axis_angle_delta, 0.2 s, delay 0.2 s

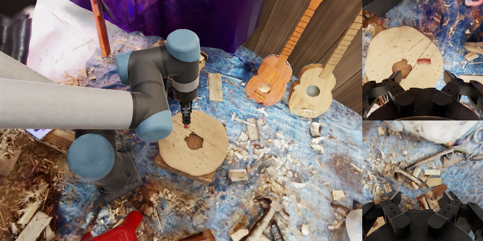R 331 -257 422, 1 -2 -100, -66 -75 1, 85. L 323 287 248, 2 -7 -100, 50 87 -5, 85. Camera 138 8 864, 22 38 -90, 87 -49 1

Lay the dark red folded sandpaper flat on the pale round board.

left position: 0.1 -0.1 2.9; rotation: -0.29 -0.96 0.00 0.3; gripper: 8.5
